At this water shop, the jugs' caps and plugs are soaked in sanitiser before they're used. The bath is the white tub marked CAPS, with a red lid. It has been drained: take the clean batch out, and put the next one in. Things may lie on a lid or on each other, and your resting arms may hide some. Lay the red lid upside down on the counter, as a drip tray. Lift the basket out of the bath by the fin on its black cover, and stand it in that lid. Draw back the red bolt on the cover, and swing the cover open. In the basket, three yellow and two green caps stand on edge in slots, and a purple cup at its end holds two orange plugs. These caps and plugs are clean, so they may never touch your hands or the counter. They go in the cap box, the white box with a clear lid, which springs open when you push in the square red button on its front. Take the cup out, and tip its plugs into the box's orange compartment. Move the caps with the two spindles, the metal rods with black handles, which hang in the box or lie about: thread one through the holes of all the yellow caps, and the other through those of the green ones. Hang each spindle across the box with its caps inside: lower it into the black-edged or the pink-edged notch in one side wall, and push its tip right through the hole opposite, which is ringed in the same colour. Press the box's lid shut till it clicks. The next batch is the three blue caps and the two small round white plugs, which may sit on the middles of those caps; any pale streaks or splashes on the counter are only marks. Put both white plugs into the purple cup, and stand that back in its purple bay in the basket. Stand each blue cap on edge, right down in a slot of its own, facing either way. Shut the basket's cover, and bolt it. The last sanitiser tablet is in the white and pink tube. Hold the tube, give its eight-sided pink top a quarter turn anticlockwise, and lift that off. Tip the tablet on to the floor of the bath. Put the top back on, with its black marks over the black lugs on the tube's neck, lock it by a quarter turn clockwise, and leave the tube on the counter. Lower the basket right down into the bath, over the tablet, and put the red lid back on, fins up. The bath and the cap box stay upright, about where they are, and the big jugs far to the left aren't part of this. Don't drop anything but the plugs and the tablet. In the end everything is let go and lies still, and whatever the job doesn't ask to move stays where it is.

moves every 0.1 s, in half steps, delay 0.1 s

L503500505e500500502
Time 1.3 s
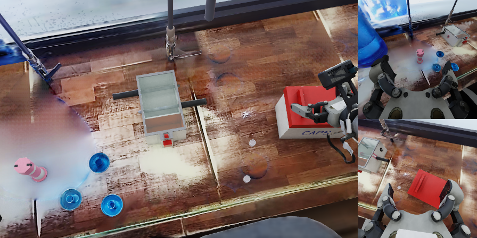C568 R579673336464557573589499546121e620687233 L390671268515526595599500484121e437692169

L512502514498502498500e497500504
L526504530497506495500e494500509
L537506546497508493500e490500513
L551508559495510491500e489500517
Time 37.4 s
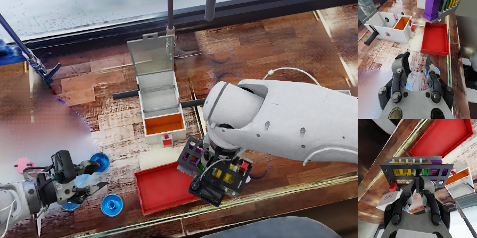C568 R518684294496600492408500539008e580580267 L452700290583538540543500410037e405605229

R452510482498460500492e456512511
R448510484498460500492
R448510486500460500492
R444508485498462502492e438504494
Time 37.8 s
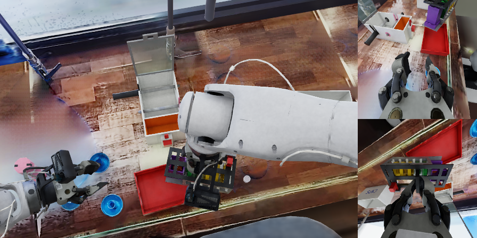C568 R508686291499599490400500507008e570583268 L452700290583538540543500410037e405605229

R442506483498462502492e424494480
R468504495502476498492
R472504498502480498492
R470504495500478500492e449494476
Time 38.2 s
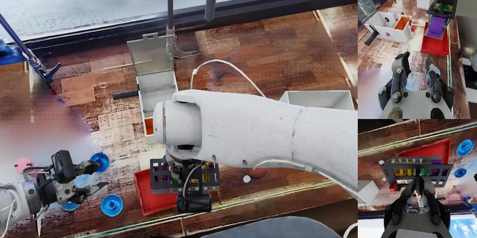C568 R500686289500599489401499488008e560583266 L452700290583538540543500410037e405605229

R465504490500478500492e446494473
R482504499503484496492
R486508502502490498492
R488512498500494500492
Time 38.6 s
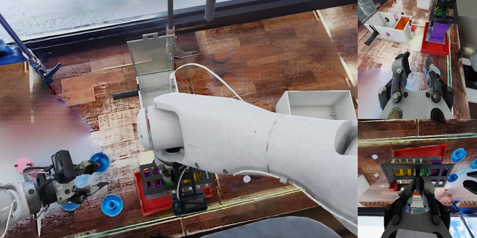C568 R496687288502599490402500479008e555583264 L452700290583538540543500410037e405605229

R490514496500494500492
R492512499500494500492
R492512497500494502492
R490512496498494502492
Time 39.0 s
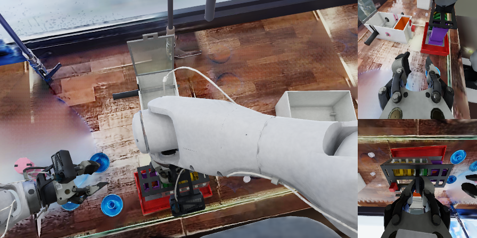C568 R494689288502599490403500475008e553584264 L452700290583538540543500410037e405605229

R492512499500494500492e486506498
R494508497e488504498
R498504500
hold
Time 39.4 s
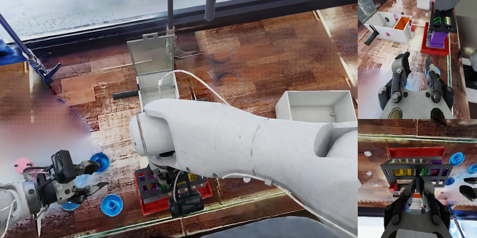C568 R494690287503599490404500472008e551585264 L452700290583538540543500410037e405605230

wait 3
R502514498 L519506505
R504528499498500498492 L541510511
R505536497 L553514510
R502538498 L553516510
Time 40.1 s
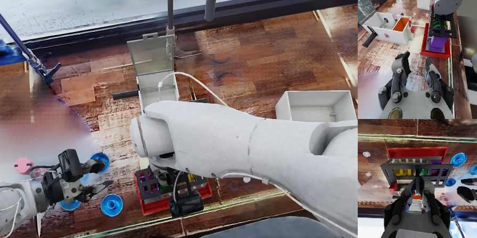C568 R494695287504599490404501472008e550587266 L459701292583538541544500410037e406606233

R500528500 L549526510
R500518498 L545530511
R500508500500500500520 L525522506
R500504502500500500520 L510508504
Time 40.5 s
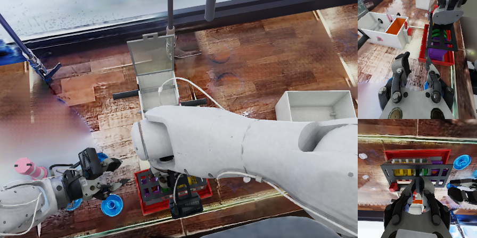C568 R494698287504599489404501472018e550589267 L466706293584537540543500410037e408609236

R500502502500500500516
hold
hold
R502502498
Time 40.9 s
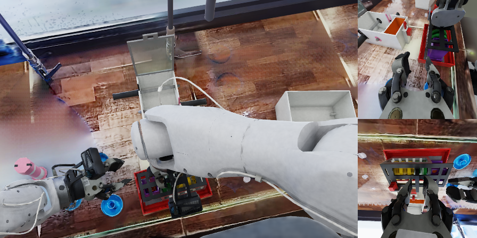C568 R494698287504599490404501472027e550589266 L466706294584538540543500410037e409609236

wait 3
R502486498
R502468498
R506452511
R513446522
R524458542504500503500
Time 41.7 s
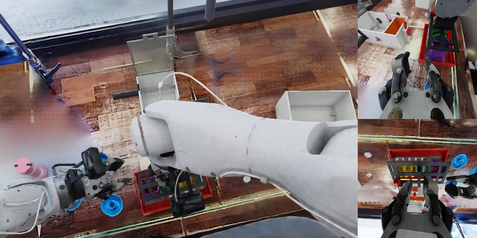C568 R496690290504599489404501471027e552586265 L466706294583538540543500410037e409609237

R528474553
R522488538
R518494529
R518500527502502502500
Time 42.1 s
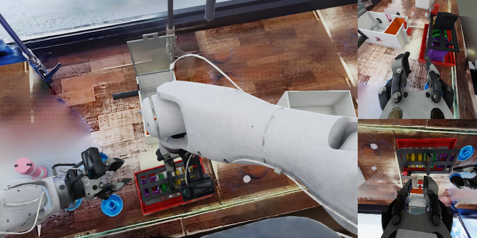C568 R500688297503600491404501472027e555584266 L466706294583538540543500410037e409609237

R520500529
R513500520
R506508511
R503514505
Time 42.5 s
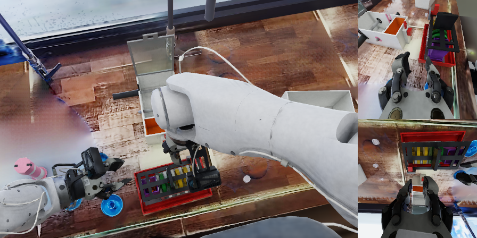C568 R503689300503600491404500472027e557585267 L466706294583538540543500410037e409609237

R503516507e508512515
R503512507e510512514
R499510504
R499510506
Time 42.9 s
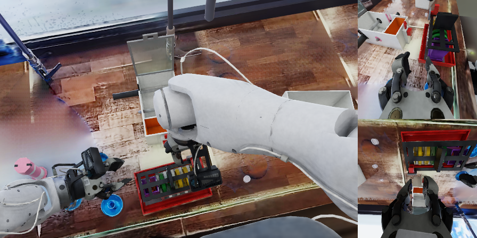C568 R503691301503600491404500472027e557587269 L466706294583538540543500410037e409609237

R501512506
R501508506
R501504504
hold
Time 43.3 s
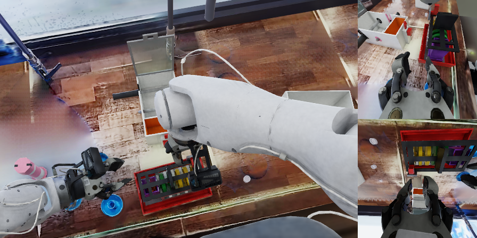C568 R503693301503600491404500472027e557588269 L466706294583538540543500410037e409609237

hold
hold
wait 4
R498506500
R498514498
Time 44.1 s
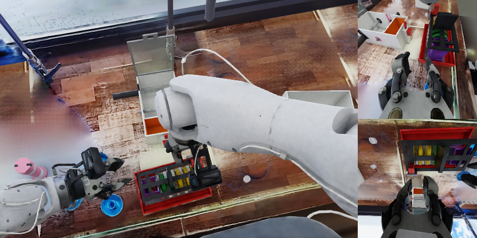C568 R503693302502600491404500472027e557588270 L466706294583538540543500410037e409609237

R498518498
R501518496
R502512490
R505506483
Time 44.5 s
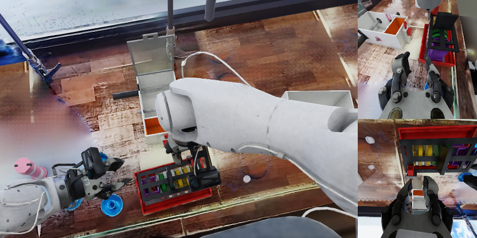C568 R503696301502600492404500473027e557589270 L466706294583538540543500410037e409609237

R505500479
R503496478
R503498478
R505498479
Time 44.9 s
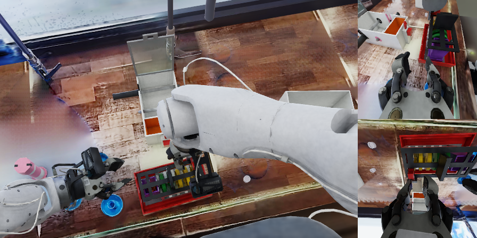C568 R505696297502600491404500472027e558588270 L466706294583538540543500410037e409609237

R502498486
R499498494
R498484500
R498470502
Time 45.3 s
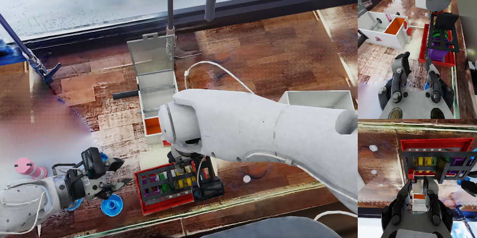C568 R505695296503600491404500472027e559586268 L466706294583538540543500410037e409609237

R498448502
R498436502
R496456501
R496482501
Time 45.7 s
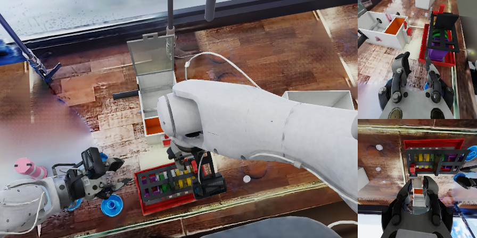C568 R505686297502600492404500472027e560583267 L466706294583538540543500410037e409609237

R498496498
hold
hold
hold
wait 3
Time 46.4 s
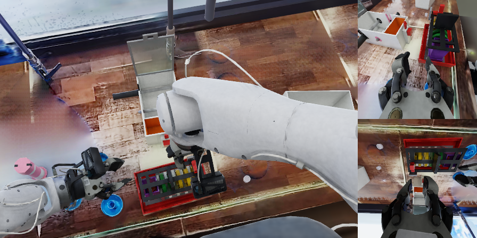C568 R505686296502600491404500472027e561583267 L466706294583538540543500410037e409609237

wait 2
R502506514501516504510 L513500506
R503512531503532509510 L528498513500502500500
R508516540502538512507 L541498513
R508516540500540512500 L541500511
R510516538500540510500e508502503 L526484502
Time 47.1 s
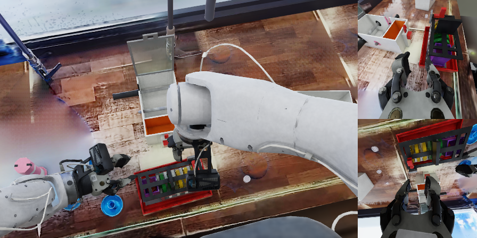C568 R505688303491599493400491501037e565584269 L473705297584538540543500410037e411607238

R510516540502540511500e498496498 L511466496
R513514545507538509500 L504448486
R512516540505538509500 L504440474
R510516538505538509500 L508438461
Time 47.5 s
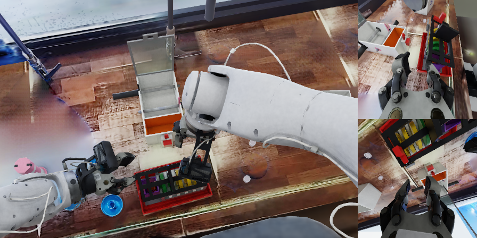C568 R505691312483598500405483528037e566584269 L474696293584538539542500409037e411601234

R512518538505538509500e498500500 L511440455
R510518538505538509500e492498497 L515452446
R516518541507540505500 L516460440
R512516540507538505500 L517478432
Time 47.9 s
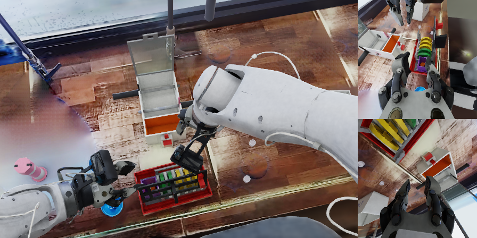C568 R506693320477597509418476552037e566585270 L477687282584538539542501409037e409593226

R512518538507538505500 L517492432
R510518538509538506500 L516508438
R512518536509538506500 L512514447
R513520534508538503500 L499492467
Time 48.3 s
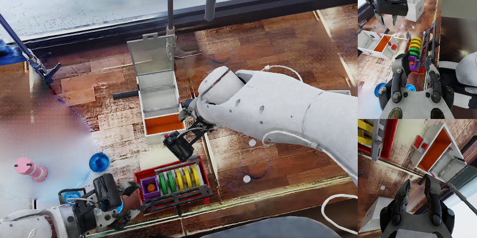C568 R507695327476595520434468568037e566586270 L480688273584538540542501409037e408590221

R515520535508538503500 L488470484
R510518536510538502500 L480454497
R512518538510538502500 L480454497
R510518536510538502500 L488472498
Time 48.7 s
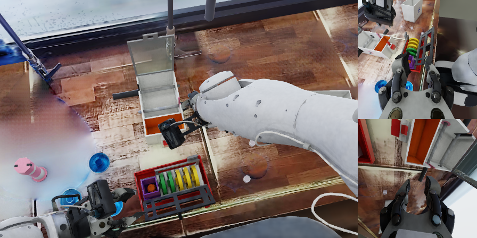C568 R509698335481592534459461583037e562588272 L477680271584538539543500410037e408585216

R512518536510540500500 L496490499
R509524534510534500500
R505526531508526501500
R507522519504516499500
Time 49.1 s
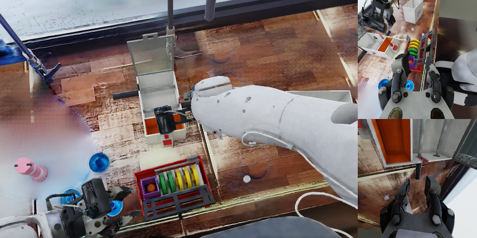C568 R510702342488589543478455587037e559592273 L476680271584538540543500410037e408584215

R506522515502508498500
R504522511
R505522509500504498500
R505516509
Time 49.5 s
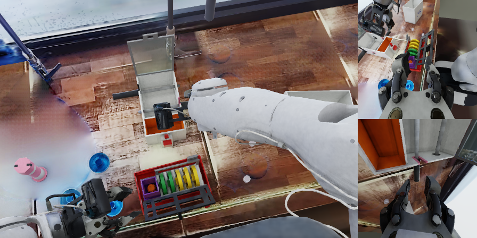C568 R509705344490589544481454587037e558595275 L477680270584538539543500409037e408584214

R505514507500504500500
R505514507
R505514507
R505514507500504498500
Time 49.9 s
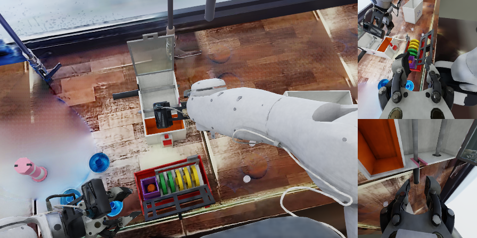C568 R509707345490589545482454587037e557597276 L477680270584538539542500409037e408584214

R505512505
R504508503
R506504501
R506504501
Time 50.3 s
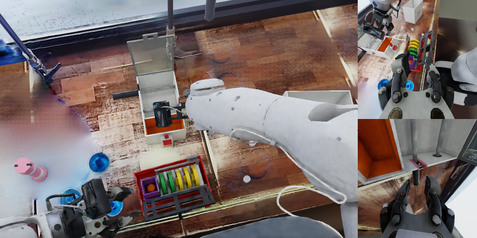C568 R509708346490589545483454587037e557599276 L477680270584538539542500409037e408584214

R506504499
R506504499
R506502501
R506502501
R506504499
R506504499
R506504499
R506504499
R506504499
R506504499
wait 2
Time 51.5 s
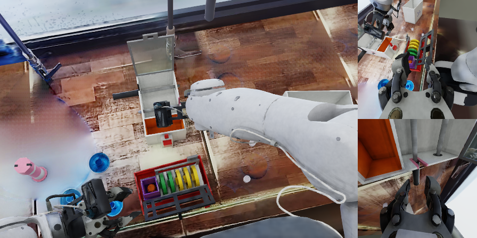C568 R510708346491589545483454587037e556599277 L477680270584538539542500409037e408584214

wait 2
R498510502
R493518503
R493518503
R495514505
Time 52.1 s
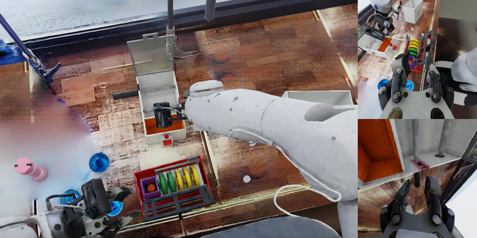C568 R509711346491589545483454587037e556601277 L477680270584538539542500409037e408584214

R497512508
R497510508
R497510506
R497508506
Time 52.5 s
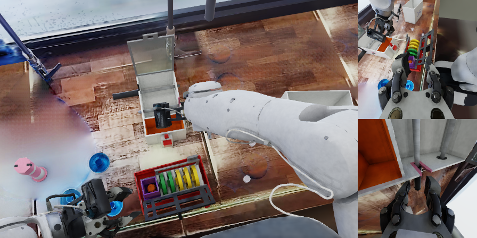C568 R509713347492589545483454587037e555603278 L477680270584538539542500409037e408584214

R495508505
R495508505e507514509
R495506503500500500462e509510507
R498502500500500502462
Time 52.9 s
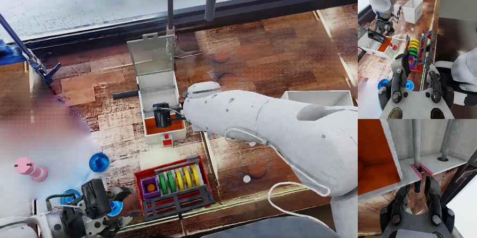C568 R509715348492589545483454587024e555605279 L477680270584538539542500409037e408584214

R496498501500500502475
R496498499500500502482
R496498499500500500482
R496498499500500500482
R496498499
R496498499
R496498499
R498498502
hold
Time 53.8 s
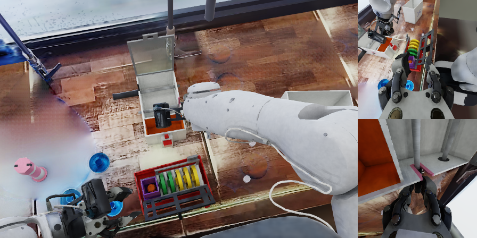C568 R509715348492589545483454587019e556605279 L477680270584538539542500409037e408584214

hold
hold
hold
R510498502 L494520509501504496517
R519498505 L487542518503508492517
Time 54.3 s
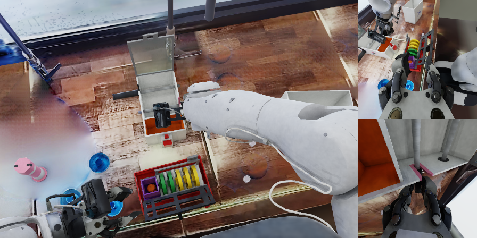C568 R510715348492589545483454587019e557605279 L476682271585536538540500409047e407588218

R529498507 L482556523503510492511
R533496507 L482558523501510492500
R523474506 L482558525501510492500
R514454504 L482558525503510492500
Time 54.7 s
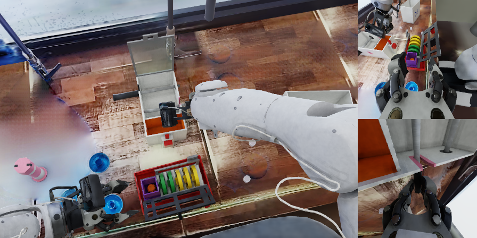C568 R514712349492589545482455587019e559601279 L472692276590530532534500406053e405600226

R505434505 L484558524503510492500
R504424503 L484560522501510492500
R519442493498500500490 L499552522501508494500
R539464484494498499490 L513544520501508496500
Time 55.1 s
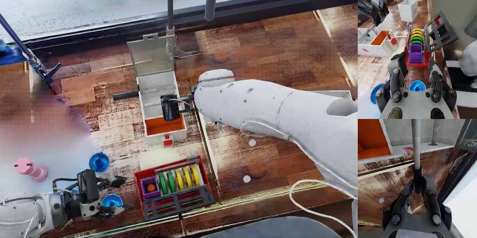C568 R516701348492590543482456588019e564595276 L470702280593525527528499404053e405612233

R557490475490498498490 L514524512
R565500472490500498490 L507510505
R568506466488500498490
R566506466488500498490
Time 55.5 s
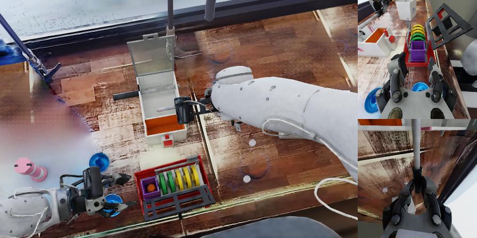C568 R528701341493593536480463591019e571589274 L471705281594524525526499404053e407616236

R564504466488500498490
R563502463488498498490
R561500461488498498490
R561500459486500498490
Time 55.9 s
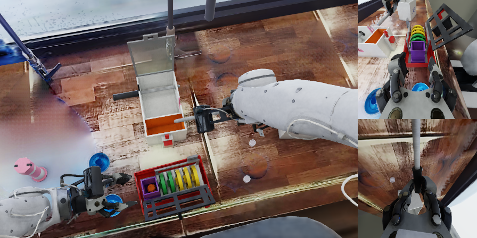C568 R540702334495596528478472593019e578586272 L472704281594524525526499403053e407616236

R560500457486500498490
R558500456486500498490
R556502454486498498490
R554502454486498498490
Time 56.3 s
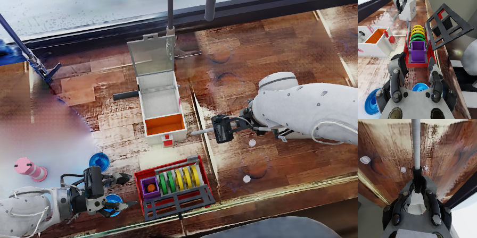C568 R551702325497598518476482595019e585583269 L472704281594524525526499403053e407616236

R551508449486500498490
R547512449486500498490
R543520444484498497490
R536522449486498498490e531506499
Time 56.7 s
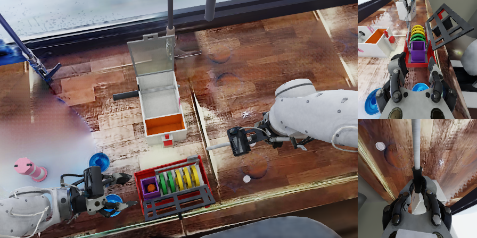C568 R560705315499600508474492596019e590582268 L472704281594524525526499403053e407616236

R522516465490500498490e522506499
R511516469492500499490
R507518469492500499490
R507520469492500499490
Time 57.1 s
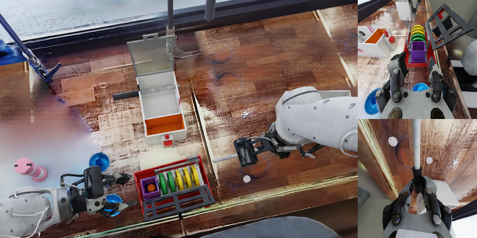C568 R562708309499600503473497596019e592583268 L472704281594524525526499403053e407616236

R497516479
R490512486
R487510490
R491508491
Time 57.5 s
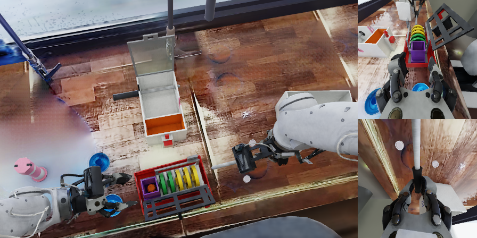C568 R560710307499600502474498597019e591584269 L472704281594524525526499403053e407616236

R491508491
R491508491498498498490
R491508493
R493506493
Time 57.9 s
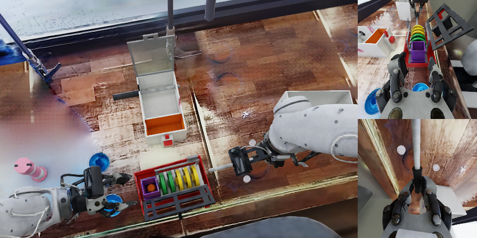C568 R559711305500600501473499596019e589584269 L472704281594524525526499403053e407616236

R496504497
hold
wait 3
R493500495 L515504504
R483500491501500496490 L533510509
